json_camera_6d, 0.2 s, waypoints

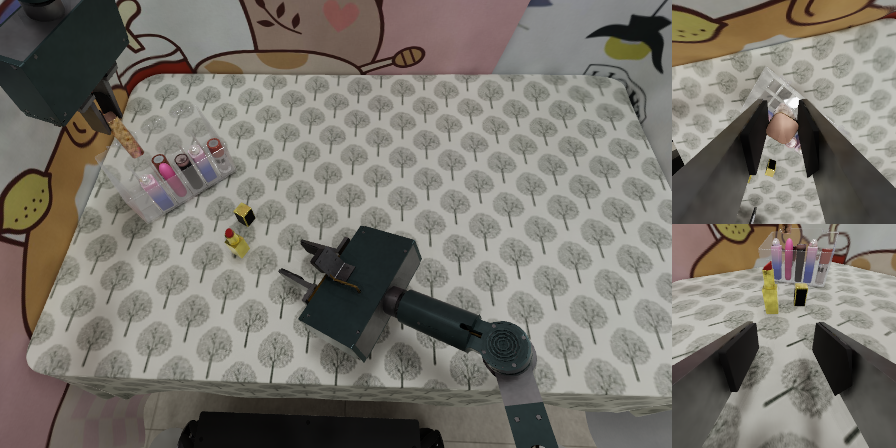R -52 55 519, -76 -23 61, 53 -75 38, 45. L -318 -147 494, -19 43 89, 22 -86 46, 22. Camera 527, -2 -47 -88
{"right": {"position": [-0.052, 0.055, 0.519], "rotation": [-0.373, -0.617, -0.693, 0.533, -0.754, 0.384], "gripper": 0.045}, "left": {"position": [-0.318, -0.147, 0.494], "rotation": [-0.957, -0.280, -0.068, 0.219, -0.861, 0.459], "gripper": 0.022}}

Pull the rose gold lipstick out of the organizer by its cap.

{"right": {"position": [-0.052, 0.055, 0.519], "rotation": [-0.373, -0.617, -0.692, 0.533, -0.754, 0.385], "gripper": 0.045}, "left": {"position": [-0.318, -0.153, 0.488], "rotation": [-0.957, -0.283, -0.068, 0.222, -0.861, 0.458], "gripper": 0.000}}
